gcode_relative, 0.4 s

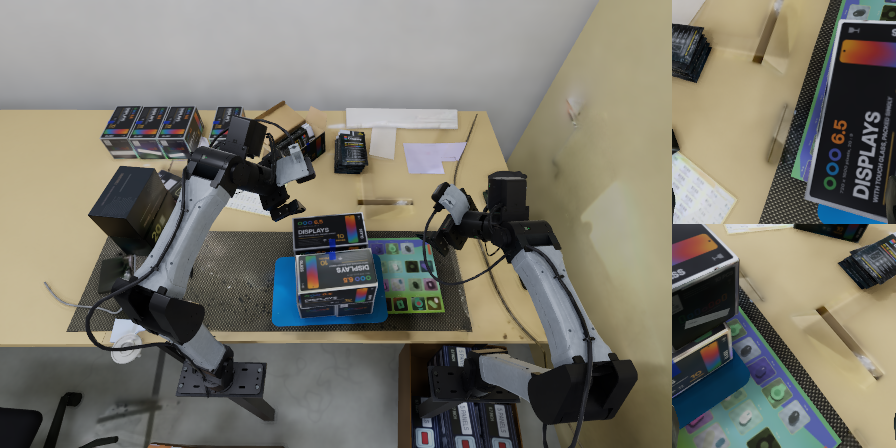R 305 -189 268, 54 60 -59, 81 -55 19, 98. L 344 132 320, 42 -50 -75, -90 -35 -27, 98. Camera -169 30 925, 57 1 -82, 2 -100 0

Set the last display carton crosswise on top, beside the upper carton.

M2
